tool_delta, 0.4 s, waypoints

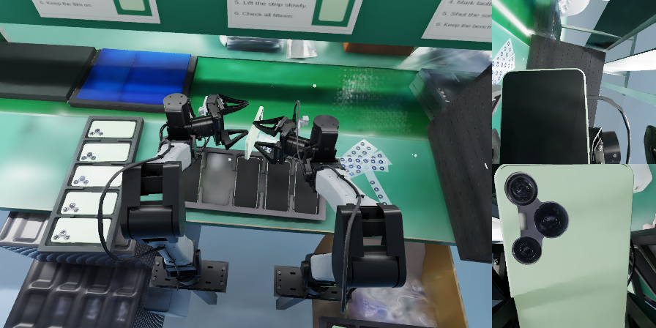R 42 619 459, -88 14 46, 3 97 -23, 71. L 1 605 501, 95 5 30, -1 -98 19, 97. Camera 832, 1 86 51, 100 -1 0

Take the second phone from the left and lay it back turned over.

R499496488504484500489 L491485512502497497501
